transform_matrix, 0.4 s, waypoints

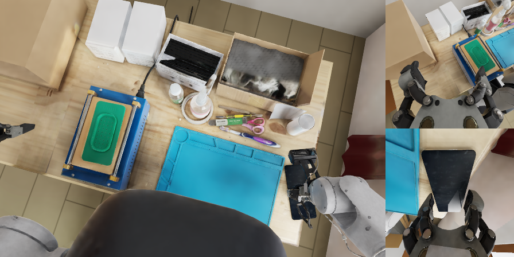R 269 -320 10, 0 0 -100, 38 -93 0, 75. L 253 443 261, 74 -32 -60, -41 -91 -2, 121. Camera 204 3 913, 17 5 -98, 28 -96 0
right matrix: 0.926 0.378 0.000 0.269 0.378 -0.926 -0.004 -0.320 -0.001 0.004 -1.000 0.010; gripper: 0.075
left matrix: 0.538 -0.408 0.738 0.253 -0.258 -0.913 -0.316 0.443 0.802 -0.020 -0.596 0.261; gripper: 0.121

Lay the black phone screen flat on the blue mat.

right matrix: 0.925 0.380 -0.002 0.268 0.380 -0.925 0.000 -0.318 -0.002 -0.001 -1.000 0.017; gripper: 0.054
